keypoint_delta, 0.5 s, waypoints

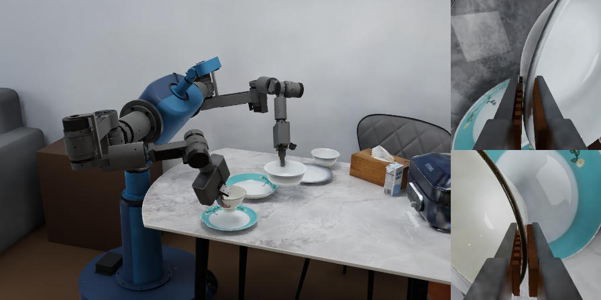R -15 700 1441, 25 87 43, -45 49 -75, 4. L 217 696 1755, 2 89 -45, 4 -45 -89, 6. Base. Head 0 67. Camera 796, 0 34 94, 100 0 0

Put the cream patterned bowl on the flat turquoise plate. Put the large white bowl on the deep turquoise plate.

R500500500498502496502498503 L425490528446500511461496498 B500500500 E500499
